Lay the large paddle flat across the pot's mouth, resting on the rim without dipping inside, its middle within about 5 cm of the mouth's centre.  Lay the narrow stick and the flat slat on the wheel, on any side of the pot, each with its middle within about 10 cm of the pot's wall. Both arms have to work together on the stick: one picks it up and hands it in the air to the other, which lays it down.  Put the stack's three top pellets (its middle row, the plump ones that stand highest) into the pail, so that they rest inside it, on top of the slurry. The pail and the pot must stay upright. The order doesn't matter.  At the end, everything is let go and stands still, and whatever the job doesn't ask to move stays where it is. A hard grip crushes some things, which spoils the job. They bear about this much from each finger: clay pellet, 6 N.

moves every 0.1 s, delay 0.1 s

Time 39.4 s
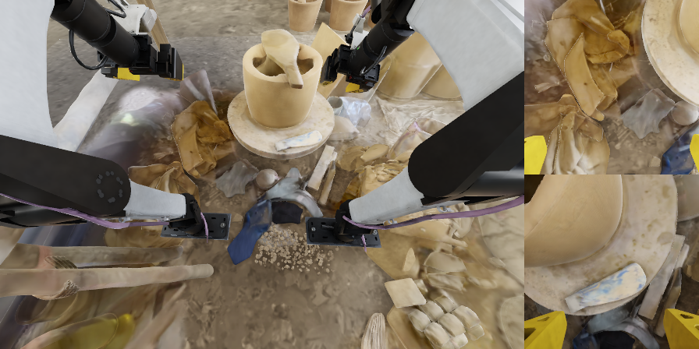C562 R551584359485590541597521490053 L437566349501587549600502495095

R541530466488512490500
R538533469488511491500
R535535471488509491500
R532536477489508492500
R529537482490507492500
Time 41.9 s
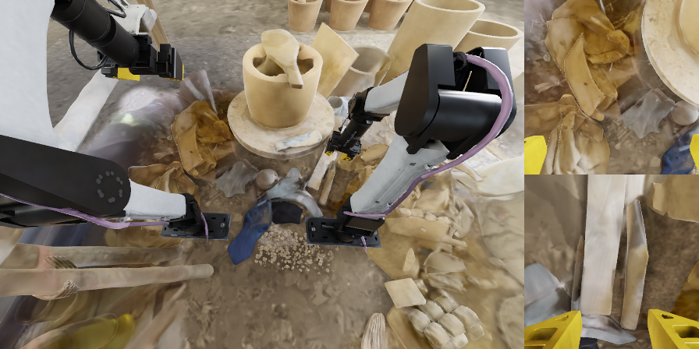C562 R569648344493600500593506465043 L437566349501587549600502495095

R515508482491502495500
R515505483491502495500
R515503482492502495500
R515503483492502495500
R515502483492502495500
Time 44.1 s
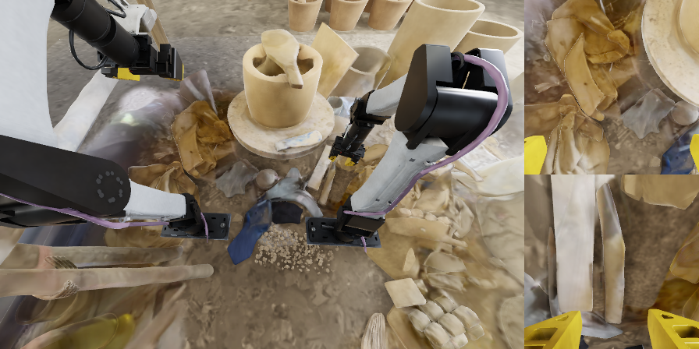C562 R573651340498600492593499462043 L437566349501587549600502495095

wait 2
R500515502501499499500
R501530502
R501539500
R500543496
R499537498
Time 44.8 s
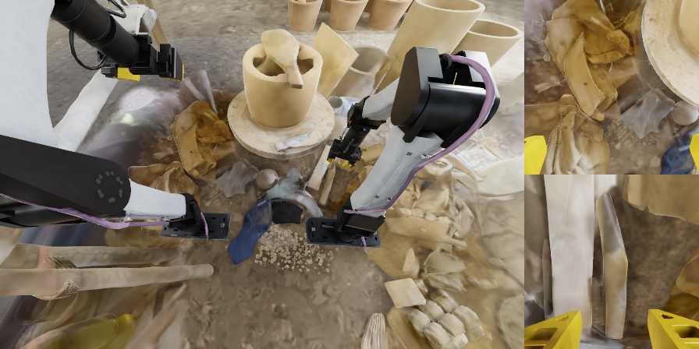C562 R573658340498600492593499463043 L437566349501587549600502495095

R500531501
R500527501
R500523498
R499517496
R499515495
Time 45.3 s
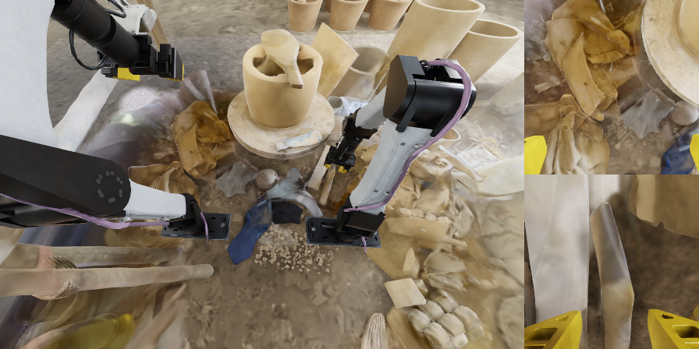C562 R573668342498600493593499463043 L437566349501587549600502495095

R499513494
R498514493
R498514492
R498514492
R498512491
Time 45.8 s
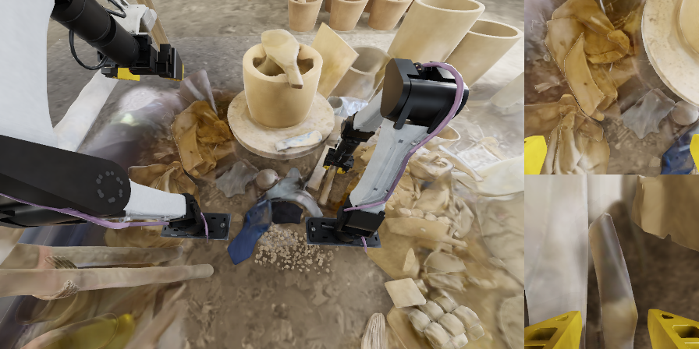C562 R574672342498600495593499463043 L437566349501587549600502495095

R498510491
R498508491
R498507491
R498506490
R498505489
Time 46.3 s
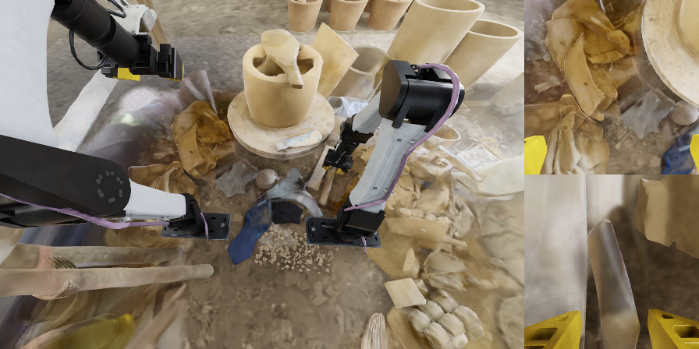C562 R574674343498600495593500463043 L437566349501587549600502495095

R497505490
R497505490
R498505491
R499503494
R499501497
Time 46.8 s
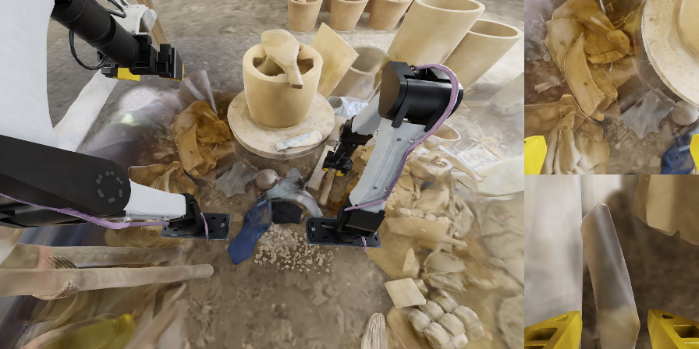C562 R573675340498600493593499463043 L437566349501587549600502495095

hold
hold
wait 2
R500499500501499500494
R501499501501499500494
R500499501501500500488
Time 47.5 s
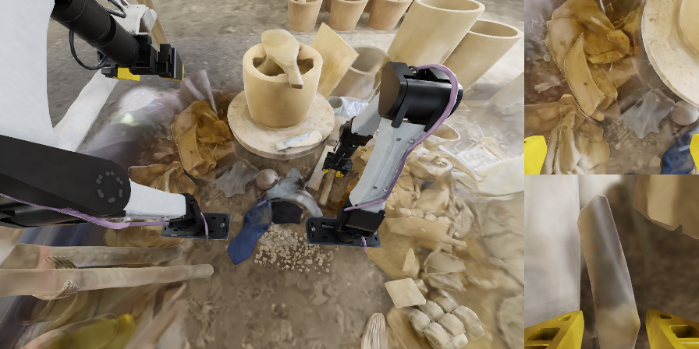C562 R573675340498600493593499464039 L437566349501587549600502495095

R501499502501500500488
R501499502501500500488
R501499502501500500488
R500499502501500500494
R500499502501500500494
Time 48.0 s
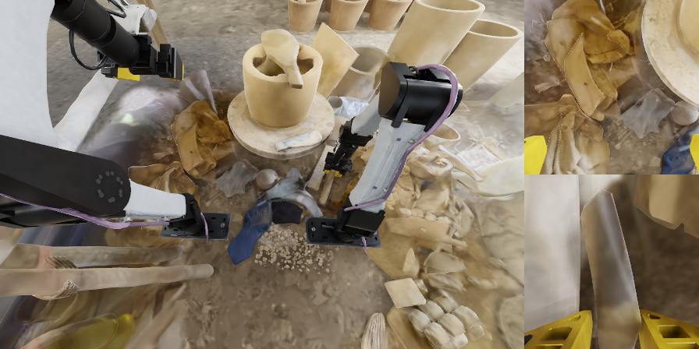C562 R573675340498600493593499464029 L437566349501587549600502495095

R501490502501500500494 L512505493501505500494
R500481502500500500504 L524511486502509499494
R500475501 L530513481503511499488
R500469500 L534510480505513499488
R499467499 L535508483506513499488
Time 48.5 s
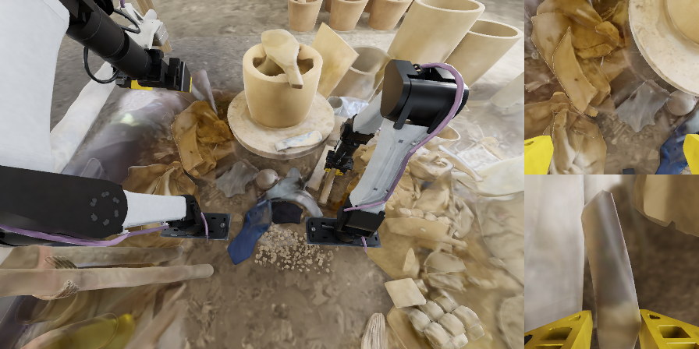C562 R573672340498600494593499464029 L444570344505588548599501487083

R498466498499501500500 L537511484506513498488
R496466497499502500500 L537513484505512498488
R495466498499503500500 L536513484505511497488
R494466498498504500500 L535512485505511497488
R491466497498506501500 L534513486506510497492
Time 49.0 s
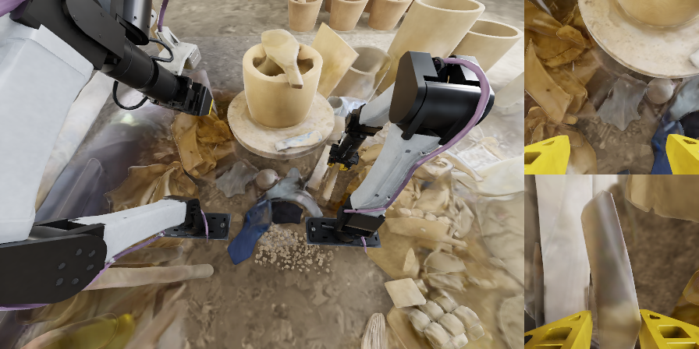C562 R573660340498600495593500463029 L460576335518586548594500465061

R488466497498506501500 L534513486505510497500
R487466496499507500500 L534514487505510497500
R485467496499508500500 L535513489505509497500
R483468495499509500500 L536515490505509497500
R483469495499510501500 L536515491505508496500
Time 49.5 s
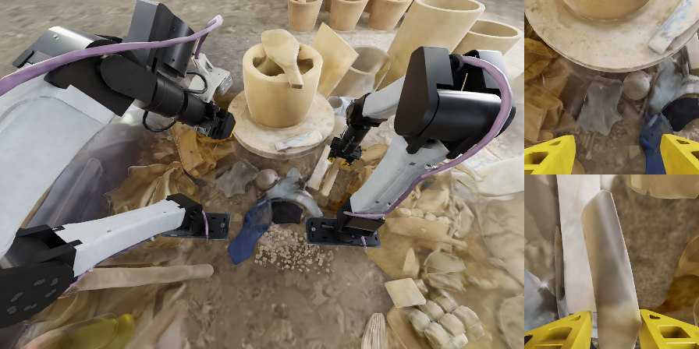C562 R570650339499600494591499458029 L475583326529584546585500447056

R482470495499512501500 L535515492505507496500
R481470495499513501500 L536515493505507495500
R479470495499513501500 L537515494505508495500
R478470495499513501500 L538516495505508495500
R478469494499513501500 L539516496505508495500
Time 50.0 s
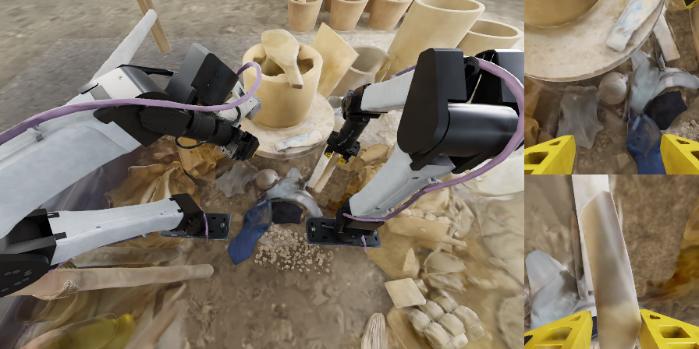C562 R563641337498600494586498448029 L489592320538583542574500433056

R479470494499513501500 L540518497504509495500
R479470493499514501500 L541518498504509495500
R479470493499514501500 L542518498504509495500
R479470492499514501500 L543518497504510495500
R479469492499514501500 L542518497504509494500
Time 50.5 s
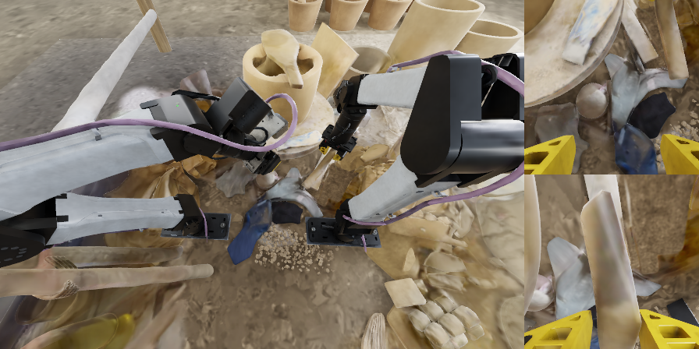C562 R556632335498600495578498438029 L503602316545582536562500422056

R480470492499514501500 L539515498503509494500
R482473493499513500500 L534512499503508494500
R485477494499511500500 L529507500503507495500
R487479494499510500500 L520503499503505495500
R489480494500509501500 L513500499502504496500
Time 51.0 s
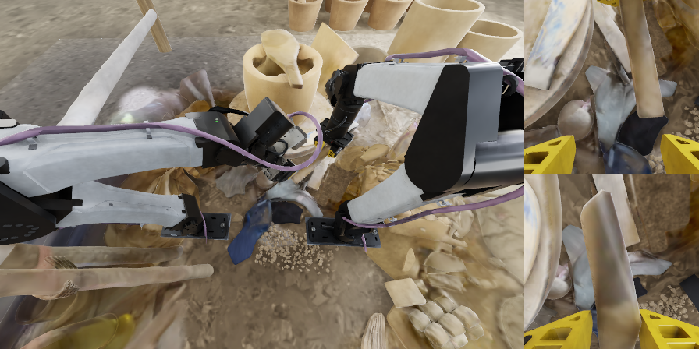C562 R550624333497600495571498429029 L515609315550580533555500416056

R489481495500508501500 L507499500502502497500
R490482496500507501500 L505499500
R490483497500506500500 L504500499
R491484497501506500500 L503501499
R492485497501505500500 L502501499
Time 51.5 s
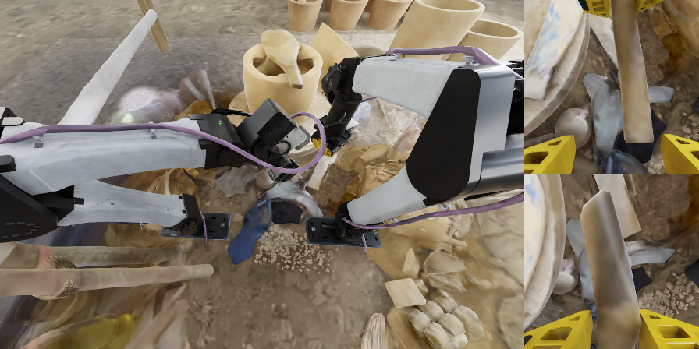C562 R546620332496600494565498424029 L517609315553578533553500415056

R493485498501505500500
R494485499501504500500
R495487499501503500500
R496489499
R497491499
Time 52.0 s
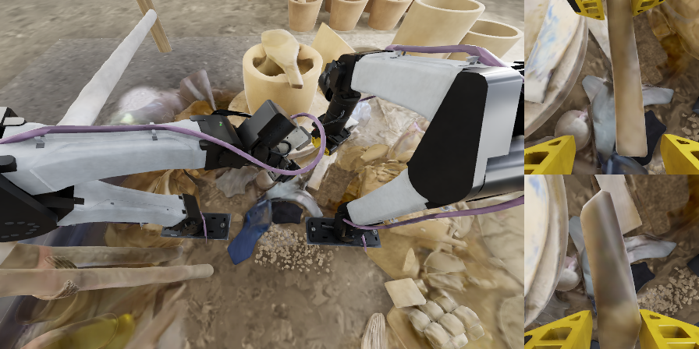C562 R545618331497600494563498422029 L517609315554578533553500415056

R497491499
R497491500
R497491500
R498492500
R499495500
